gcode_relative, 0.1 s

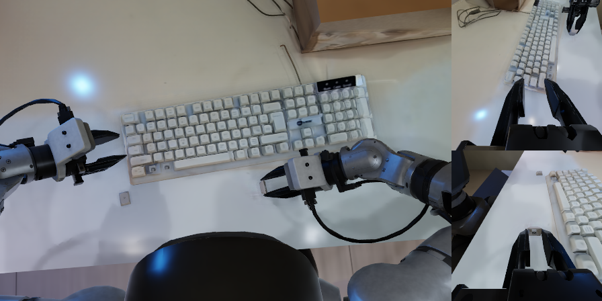R 163 -72 17, -13 86 -50, 99 14 -1, 21. L 241 177 65, 26 -77 -58, -95 -32 1, 32. Camera 105 7 689, 19 -1 -98, -7 -100 0

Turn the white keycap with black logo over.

T1 G91 G1 X0.2 Y0.0 Z0.4 A0.0 B0.0 C0.0 S14.4
T2 G91 G1 X0.0 Y0.0 Z0.0 A0.0 B0.0 C0.0 S32.7
